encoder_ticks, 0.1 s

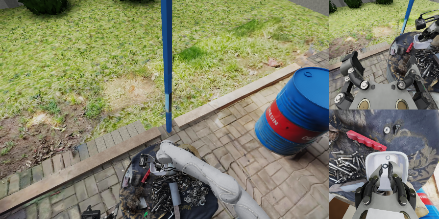R joints 8 -99 -16 -26 9 -26 69, 575 29 60, 11 21 -97, 88 -47 0, 14. L joints 83 -83 -122 -127 50 -32 -63, 456 338 194, 92 -27 -28, -29 -96 0, 121. Camera 222 125 1115, 56 -23 -79, -38 -93 0
2139,924,1862,1749,2153,1747,2828,14,2992,1100,658,601,2613,1683,1326,121

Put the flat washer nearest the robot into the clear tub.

2118,903,1855,1784,2145,1734,2814,11,2992,1100,658,601,2613,1683,1326,121
